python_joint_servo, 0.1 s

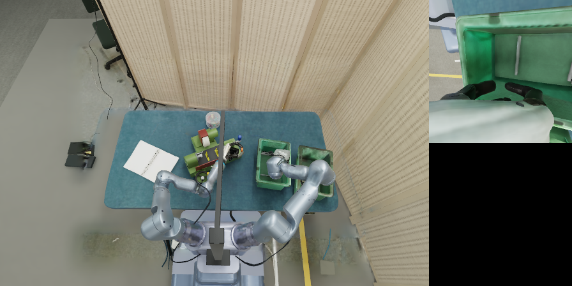R joints 58 -54 29 -113 42 66 -78, 390 -316 177, -34 4 -94, 93 -11 -34, 14, tips 0 106 102, -20 122 130, -26 79 87, -42 75 79, -59 69 78. L joints -65 -111 -32 -90 28 67 -14, 447 -121 235, 16 -99 0, 99 16 0, 22, tips 1 94 114, 21 119 144, 30 69 105, 44 68 91, 58 62 77. Camera -152 -7 1407, 48 3 -88, 3 -100 -2
right.servo_j([1.007, -0.938, 0.504, -1.973, 0.731, 1.154, -1.358])
right.gripper.move(0.014)
right.move_thumb(0.000, 0.106, 0.102)
right.move_index(-0.020, 0.122, 0.130)
right.move_middle(-0.026, 0.079, 0.087)
right.move_ring(-0.042, 0.075, 0.079)
right.move_little(-0.059, 0.069, 0.078)
left.servo_j([-1.134, -1.943, -0.564, -1.564, 0.487, 1.162, -0.238])
left.gripper.move(0.022)
left.move_thumb(0.001, 0.094, 0.114)
left.move_index(0.021, 0.119, 0.144)
left.move_middle(0.030, 0.069, 0.105)
left.move_ring(0.044, 0.068, 0.091)
left.move_little(0.058, 0.062, 0.077)

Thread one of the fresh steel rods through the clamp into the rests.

right.servo_j([0.952, -0.859, 0.509, -1.954, 0.747, 1.061, -1.405])
right.gripper.move(0.021)
right.move_thumb(0.000, 0.106, 0.101)
left.gripper.move(0.000)
